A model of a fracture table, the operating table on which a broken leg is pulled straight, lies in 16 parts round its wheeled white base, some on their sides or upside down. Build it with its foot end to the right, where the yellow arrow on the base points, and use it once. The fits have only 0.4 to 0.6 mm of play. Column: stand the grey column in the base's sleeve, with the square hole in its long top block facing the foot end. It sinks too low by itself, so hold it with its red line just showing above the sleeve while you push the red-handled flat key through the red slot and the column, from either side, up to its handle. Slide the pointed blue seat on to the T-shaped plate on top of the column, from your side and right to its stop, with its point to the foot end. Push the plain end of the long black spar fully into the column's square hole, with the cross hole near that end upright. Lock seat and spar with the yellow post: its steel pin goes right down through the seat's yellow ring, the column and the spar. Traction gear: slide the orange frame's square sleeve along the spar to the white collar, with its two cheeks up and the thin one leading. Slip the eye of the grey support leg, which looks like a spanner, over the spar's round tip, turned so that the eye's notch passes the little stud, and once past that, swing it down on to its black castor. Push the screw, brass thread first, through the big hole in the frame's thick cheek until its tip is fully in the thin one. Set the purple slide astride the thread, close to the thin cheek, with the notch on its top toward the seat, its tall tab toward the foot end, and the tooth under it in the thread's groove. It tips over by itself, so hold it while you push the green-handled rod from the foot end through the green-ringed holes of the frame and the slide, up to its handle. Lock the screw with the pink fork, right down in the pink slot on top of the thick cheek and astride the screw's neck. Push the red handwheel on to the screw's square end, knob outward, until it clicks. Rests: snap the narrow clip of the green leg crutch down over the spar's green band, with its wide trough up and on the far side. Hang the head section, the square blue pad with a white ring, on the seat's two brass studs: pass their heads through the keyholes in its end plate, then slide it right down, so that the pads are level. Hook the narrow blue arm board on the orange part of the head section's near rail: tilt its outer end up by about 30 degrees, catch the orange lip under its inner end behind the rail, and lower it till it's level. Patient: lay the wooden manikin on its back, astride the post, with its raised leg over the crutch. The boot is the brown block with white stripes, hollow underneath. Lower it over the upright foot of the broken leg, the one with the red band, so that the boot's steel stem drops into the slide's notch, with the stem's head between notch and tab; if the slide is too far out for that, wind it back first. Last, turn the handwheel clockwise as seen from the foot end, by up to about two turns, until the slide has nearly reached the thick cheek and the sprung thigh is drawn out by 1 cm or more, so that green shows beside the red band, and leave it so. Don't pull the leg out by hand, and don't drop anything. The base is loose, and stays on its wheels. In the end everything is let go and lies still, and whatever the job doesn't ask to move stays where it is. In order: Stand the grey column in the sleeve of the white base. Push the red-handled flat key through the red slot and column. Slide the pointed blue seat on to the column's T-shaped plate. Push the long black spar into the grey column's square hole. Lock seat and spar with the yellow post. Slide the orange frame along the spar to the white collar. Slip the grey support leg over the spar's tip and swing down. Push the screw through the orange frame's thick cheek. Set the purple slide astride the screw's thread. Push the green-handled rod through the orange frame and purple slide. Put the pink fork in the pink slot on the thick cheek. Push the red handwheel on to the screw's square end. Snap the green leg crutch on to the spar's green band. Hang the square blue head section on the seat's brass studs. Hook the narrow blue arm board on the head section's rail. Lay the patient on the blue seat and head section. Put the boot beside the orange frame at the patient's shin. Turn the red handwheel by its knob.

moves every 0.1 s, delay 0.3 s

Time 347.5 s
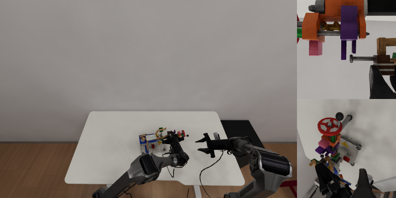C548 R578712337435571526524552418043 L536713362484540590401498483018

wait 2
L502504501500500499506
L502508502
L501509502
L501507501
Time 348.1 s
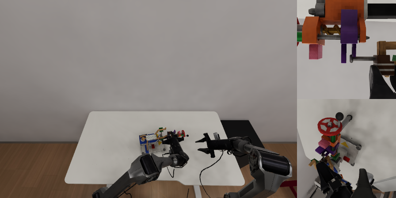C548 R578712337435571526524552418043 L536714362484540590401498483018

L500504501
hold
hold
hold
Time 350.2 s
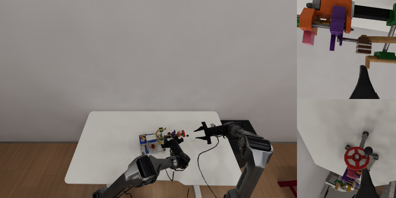C548 R581718360430569518514537408037 L530710355477550584406509468044

R496507502 L459492484477467465509
R499504503 L474506483476468464513
R500502503 L485516485476468465510
R501501502 L497522490476468465513
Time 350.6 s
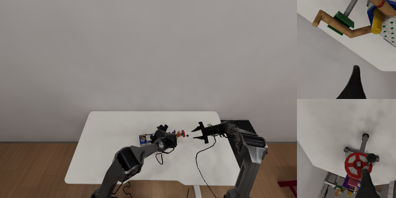C548 R578721361430570514515534407037 L508702357467576556435525428060

R501501502 L507521495477468464509
R502501502 L513515502481471466510
R502501502 L515512505484474469507
R501500502 L515510506488481476505
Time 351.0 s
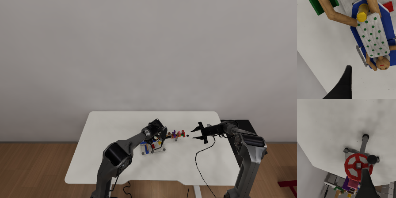C548 R578722361430570514515534407037 L500707354483596523478519404076

L514509506492486481500
L513510504496493488500
L511511502499497493500
L509509500500499496500
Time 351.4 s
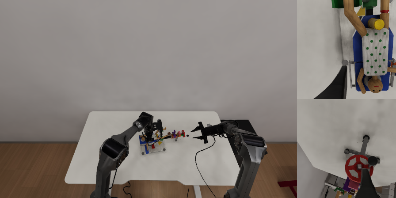C548 R578722361430570515514534407037 L502712356508600505511504401085

L507509498
L506506497
L505504497
L505502497
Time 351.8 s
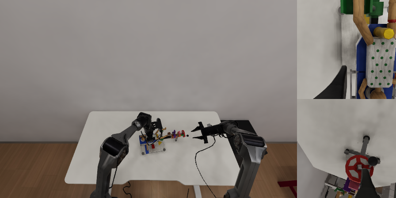C548 R578722362430570515514534407037 L504714357515599504516502401085

L505502497
L505502497
L505501497
L504501497
L503501498
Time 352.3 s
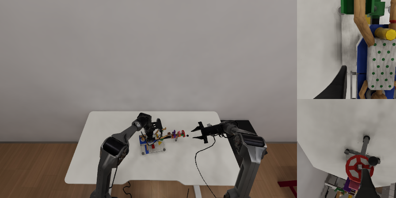C548 R578722362430570515514534407037 L504715357515599504516502401085

L502501498
hold
hold
hold
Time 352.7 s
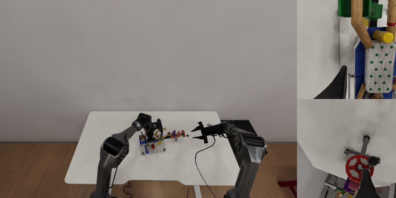C548 R578722362430570515514534407037 L505716357516599503516501401085

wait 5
R494507501 L502508501
R487513502 L503517502
R482519503 L504525502
R481521502 L505528501
R485519501 L504523501
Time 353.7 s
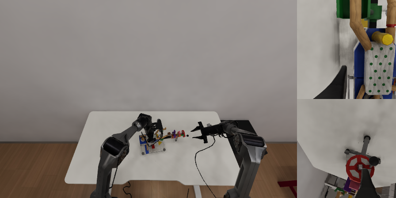C548 R577723362430570515515535407037 L505717357517599504516501401085

R489515500 L503517501
R493511499 L502510501
R496509499 L502507501
R498507498498500501493 L501504500500500500493
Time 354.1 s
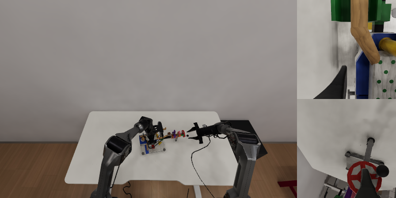C548 R571728363430570515515535408037 L506725357516599503516501401085

R499506498498500501493 L501503500500500500493
R500504498498500501490 L500502500500500500491
R500503498499500501493 L500501500500500500494
R500502498499500501492 L500501500500500500491
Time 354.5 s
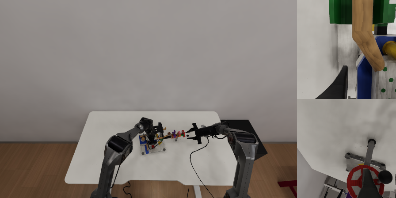C548 R570730364430570515515535407033 L507727357516599503516501401081

R499502498499500501495 L500502500500500500494
R499502498499500500489 L500501500500500500460
R499501498499500500491 L500501500500500500460
L500501500500500500460
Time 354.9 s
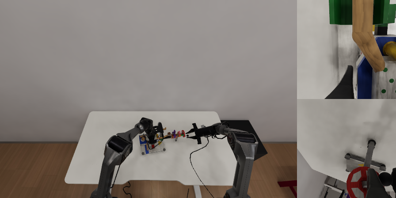C548 R570730364430570515515535407022 L507727357517599504516501401071

L500501500500500500460
L500501500500500500460
hold
R500497497499500500507 L500502500
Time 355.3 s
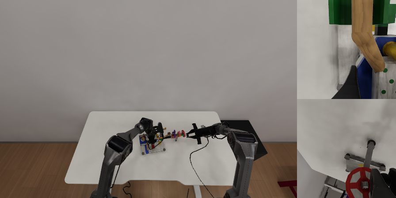C548 R570730364430570515515535407015 L507727357517599504516501401064

R501494496 L500503500
R501491496 L500503500
R501488497 L500503500
R499486498 L500503500
R499485499 L500503500
R499485502 L500503500
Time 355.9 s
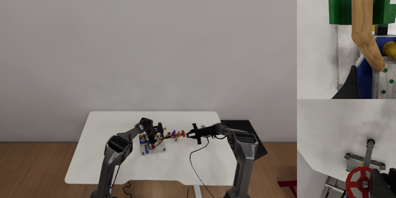C548 R570730363430570515514533407015 L507727357517599504516501401064

R499486504 L500502500
R498487507 L500502500
R497487509 L500502500
R497488510503498500500 L500502500
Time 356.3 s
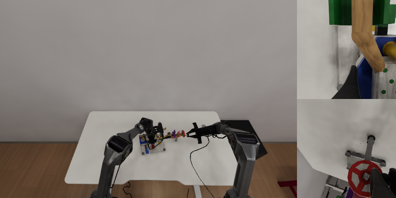C548 R570727363430570514513532406015 L507727357517599504516501401064

R497490510 L500502500
R497493510 L500502500
R497495510 L500502500
R497498509 L500502500
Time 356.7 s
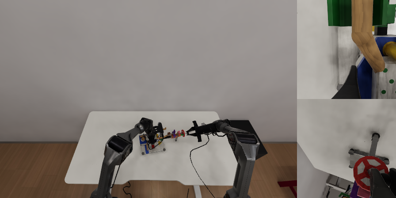C548 R569725366430570515513533407015 L507727357517599504516501401064

R497500509 L500502500
R497502509 L500502500
R497503509 L500502500
R497505508 L500502500
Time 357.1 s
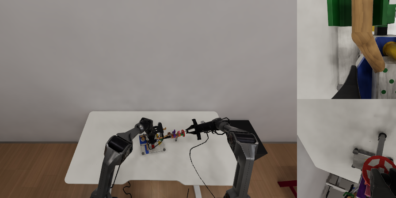C548 R569724369430570515514535407015 L507727357517599504516501401064

R497506508 L500502500
R498507506 L500502500
R498508505 L500502500
R498509503 L500502500
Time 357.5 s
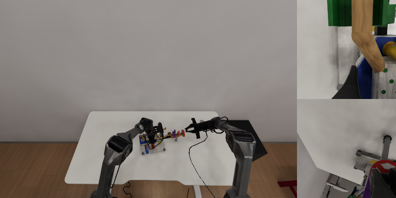C548 R568725372430569515514535407015 L507727357517599504516501401064

R498510502 L500502500
R499510500 L500502500
R499510500 L500502500
R500509499 L500502500
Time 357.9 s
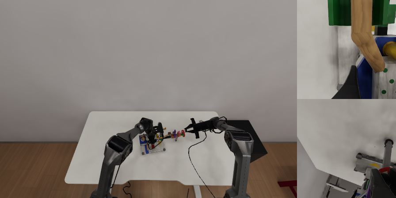C548 R568728373430570514514534407015 L507727357517599504516501401064

R501510497501501499500 L500502500
R502510494 L500502500
R502509493 L500502500
R502507492 L500502500
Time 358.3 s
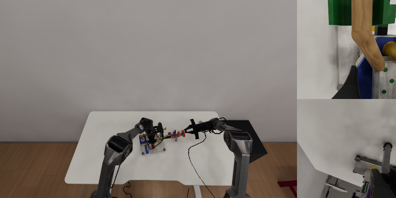C548 R568730372429569514514534407015 L507727357517599504516501401064

R502506491 L500502500
R502503491 L500502500
R502501491 L500502500
R502500491 L500502500
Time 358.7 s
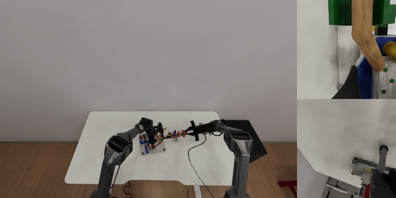C548 R568733370430570515513533407015 L507727357517599504516501401064

R502499491 L500502500
R502498494 L500502500
R501498496 L500502500
R501498498 L500502500
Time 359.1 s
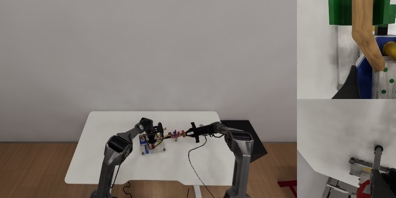C548 R569733368430570515513533407015 L507727357517599504516501401064

R501498499 L500502500
R501498499 L500502500
R501498499 L500502500
R501498499 L500502500
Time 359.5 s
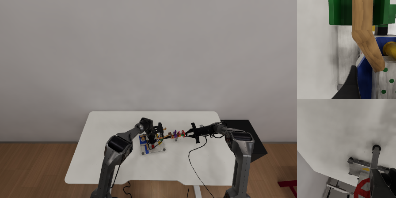C548 R569733367430570515513533407015 L507727357517599504515501401064

L500502500
L500502500
L500502500
L500502500
L500502500
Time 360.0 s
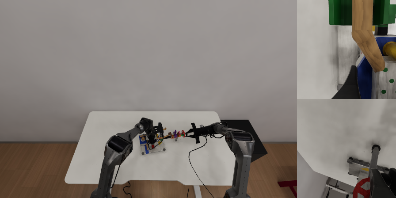C548 R569733366430570515513534407015 L507727357517599504515501401064

L500502500
R500499497 L500502500
R501499494 L500502500
R501498492 L500502500
R501497491 L500502500
R501495492 L500502500
R501494492 L500502500
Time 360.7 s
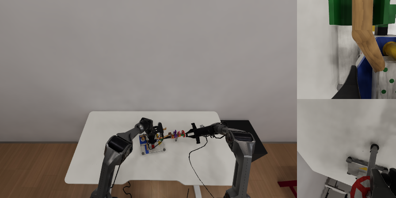C548 R569733365430570515514534407015 L507727357517599504515501401064

R500494493 L500502500
R500493494 L500502500
R499492495 L500502500
R499492496 L500502500
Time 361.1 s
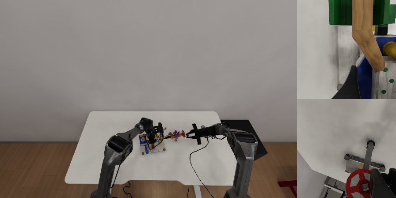C548 R570730363431570516515535407015 L507727357517599504515501401064

R498491498 L500502500
R497491499 L500502500
R496490501 L500502500
R496490503 L500502500
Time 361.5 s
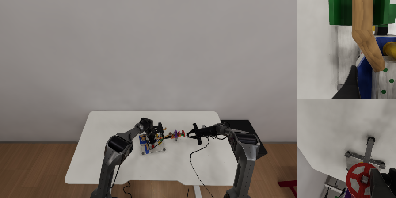C548 R570728363431570516514536408015 L507727357517599504515501401064

R497490506 L500502500
R497489509 L500502500
R497490510 L500502500
R496491512 L500502500
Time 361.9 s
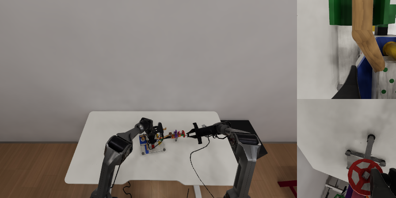C548 R570726363431571516514534407015 L507727357517599504515501401064

R496493512 L500502500
R496495513 L500502500
R497499512 L500502500
R497501513 L500502500
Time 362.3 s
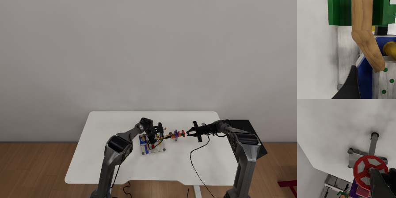C548 R569724365431571515515535407015 L507727357517599504515501401064

R496503513 L500502500
R496504514 L500502500
R496507513 L500502500
R497509512 L500502500
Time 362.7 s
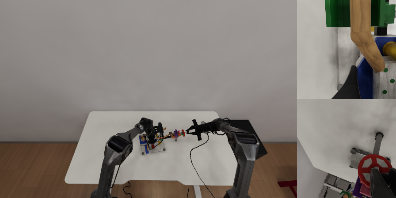C548 R569723367431570515516535408015 L507727357517599504515501401064

R497511510 L500502500
R497513509 L500502500
R497515506
R498517505 L500502500
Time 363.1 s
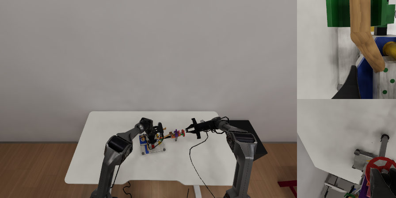C548 R569724371430570515516536408015 L507727357517599504515501401064

R498519502 L500502500
R499521500 L500502500
R500522497 L500502500
R501522495498502499500 L500502500
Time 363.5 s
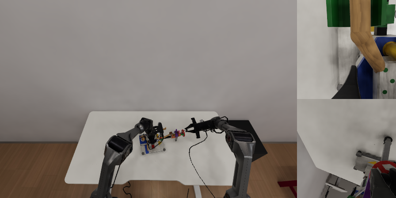C548 R568725372430569516515536408015 L507727357517599504515501401064

R501520493498502499500 L500502500
R502519491498502500500 L500502500
R502518490 L500502500
R501517489497500500500 L500502500
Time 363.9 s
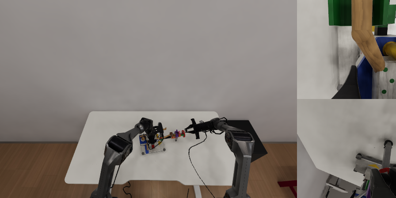C548 R568728372430569517514537408015 L507727357517599504515501401064

R501515489496500499500 L500502500
R501514490496499499500
R501514490496499499500 L500502500
R501513490496499499500 L500502500
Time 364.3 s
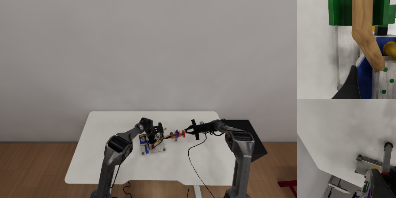C548 R568729372430569519512538408015 L507727357517599504515501401064

R500513490496499499500 L500502500
R500513490496499499500 L500502500
R501512492497499500500 L500502500
R500511493497499500500 L499502500
